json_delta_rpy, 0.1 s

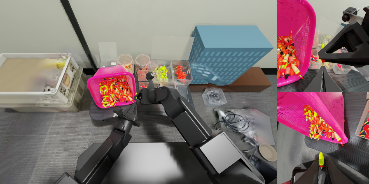R 484 25 132, 26 70 -67, 29 -72 -63, 14. L 458 34 113, 92 -39 -2, -35 -85 38, 0. Base. Camera 216 23 656, 50 -1 -87, -1 -100 0

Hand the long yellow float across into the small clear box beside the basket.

{"right": {"grip": 0.01}}
